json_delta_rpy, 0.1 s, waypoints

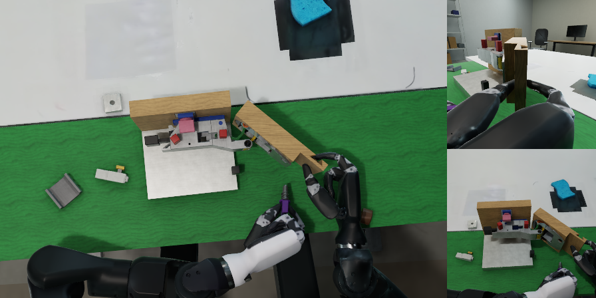R 422 -139 94, 65 76 4, 76 -65 1, 13, tips 7 99 171, 8 133 184, -6 94 121, -25 98 124, -43 98 120. L 343 -95 48, 85 -17 -50, -17 -98 4, 10, tips 5 120 161, 5 157 166, 14 113 108, 34 116 106, 51 119 104. Camera 306 23 1218, 13 -1 -99, -5 -100 0

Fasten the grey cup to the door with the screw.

{"right": {"position": {"x": 0.1, "y": -0.4, "z": 0.2}, "rotation": {"roll": 0.2, "pitch": -0.5, "yaw": 0.2}, "grip": 0.00, "thumb": {"thumb_x": 0.0, "thumb_y": -0.7, "thumb_z": 0.3}, "index": {"index_x": 0.0, "index_y": -0.4, "index_z": -0.1}, "little": {"little_x": 0.0, "little_y": 0.0, "little_z": -0.1}}, "left": {"position": {"x": 2.4, "y": 2.9, "z": 2.0}, "rotation": {"roll": 0.0, "pitch": 0.0, "yaw": 0.1}, "grip": 0.00}}
